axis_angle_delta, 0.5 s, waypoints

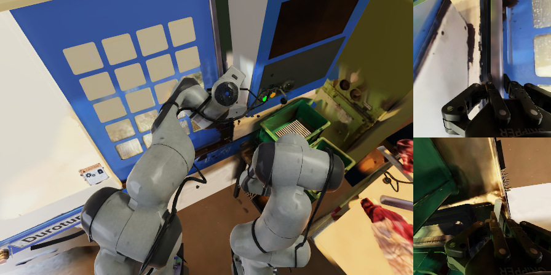R 391 -341 32, 28 -11 -95, -16 97 -16, 11. L 599 -116 481, 74 -7 -67, -1 99 -12, 24. Camera -101 -21 1164, 55 -1 -83, -7 -100 -3

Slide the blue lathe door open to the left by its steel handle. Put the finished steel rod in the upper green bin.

right position: 0.1 0.2 1.7; rotation: -0.41 -0.80 0.44 1.0; gripper: 0.0
left position: 0.0 0.0 0.0; gripper: 0.0
